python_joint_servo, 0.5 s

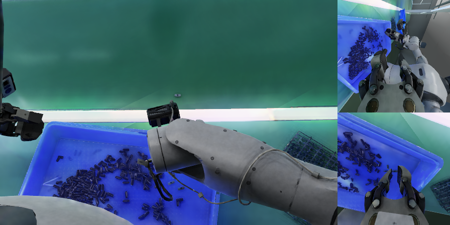R joints -35 -48 14 -114 -35 53 69, 363 -109 53, 30 9 -95, 29 -96 0, 14. L joints 59 -31 -55 -89 -46 -5 -69, 382 184 209, 5 -95 -31, 2 -31 95, 28. Camera -3 -199 858, 53 14 -84, 7 -99 -12
right.servo_j([-0.606, -0.831, 0.241, -1.992, -0.603, 0.926, 1.212])
right.gripper.move(0.014)
left.servo_j([1.037, -0.540, -0.966, -1.552, -0.800, -0.081, -1.205])
left.gripper.move(0.028)

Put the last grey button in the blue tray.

right.servo_j([-0.603, -0.847, 0.269, -1.992, -0.640, 0.925, 1.281])
right.gripper.move(0.028)
